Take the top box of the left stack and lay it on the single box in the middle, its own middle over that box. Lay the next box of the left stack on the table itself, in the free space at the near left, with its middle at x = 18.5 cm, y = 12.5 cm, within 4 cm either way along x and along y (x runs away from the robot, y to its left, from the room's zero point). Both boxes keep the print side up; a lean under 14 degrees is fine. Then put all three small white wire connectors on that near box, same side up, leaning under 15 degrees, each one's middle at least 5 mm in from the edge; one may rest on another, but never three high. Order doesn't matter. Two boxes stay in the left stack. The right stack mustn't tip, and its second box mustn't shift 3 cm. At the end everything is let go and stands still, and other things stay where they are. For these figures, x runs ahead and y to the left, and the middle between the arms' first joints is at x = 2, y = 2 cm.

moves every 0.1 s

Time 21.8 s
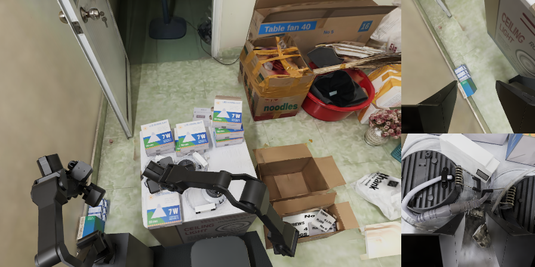C557 R462730348485585550594497534026 L388706329494590543588525460047

R501500500500500500474
R500500500500500500474
R500500500500500500485
R500500500500500500485
R501500501500500500485
R500500497
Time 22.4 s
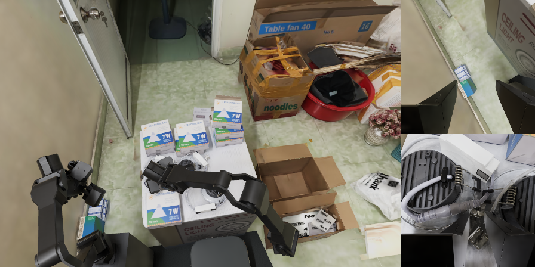C557 R462730348485585550594497534015 L388706329494590543588525460047

R501500494
R501496490
R501492486
R500478487
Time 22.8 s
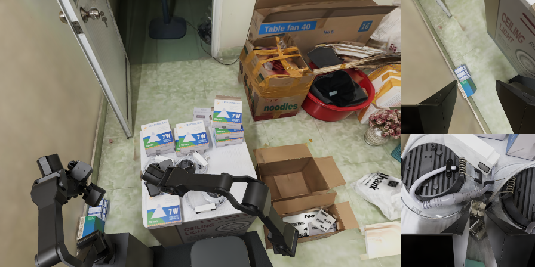C557 R462728344485586549594497534015 L388706329494590543588525460047

R499466489
R499466492
R499473494499500500490
R500487497
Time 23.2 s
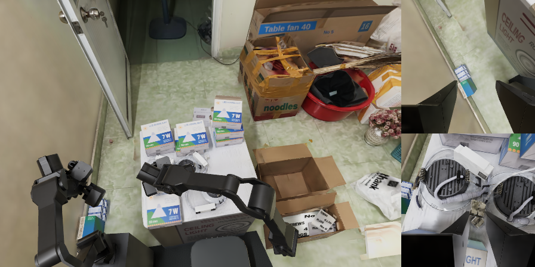C557 R462717341485586549594496534015 L388706329494590543588525460047

R500494499
hold
hold
R500498493500497501490
R499497485500494501490
